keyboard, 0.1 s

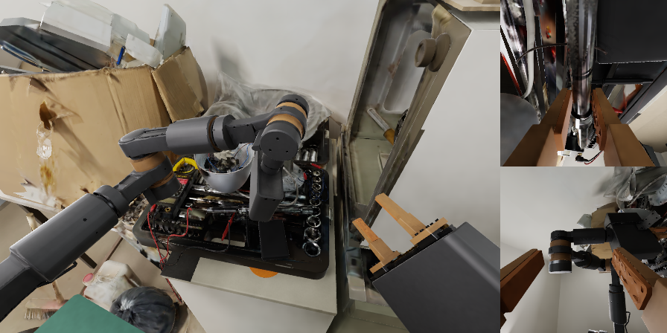R 146 273 191, -47 -18 87, -26 96 6, 49. L -23 452 355, -26 96 11, -5 10 -99, 14. Base. Head 24 44. Camera 506, -5 67 74, 100 7 0

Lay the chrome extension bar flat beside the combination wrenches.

L> r2 s2 x14
